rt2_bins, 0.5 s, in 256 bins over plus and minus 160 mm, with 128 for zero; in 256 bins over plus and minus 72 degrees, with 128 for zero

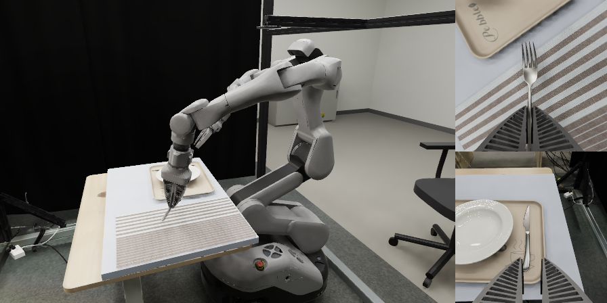R 424 -264 122, 64 -2 -77, -3 -100 0, 27. L 644 201 60, 15 -18 -97, -81 53 -23, 6. Camera 777 1157 611, -32 -88 -34, -94 34 0

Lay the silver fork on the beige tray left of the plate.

0 128 128 128 128 128 128 195 128 129 131 128 128 128 255
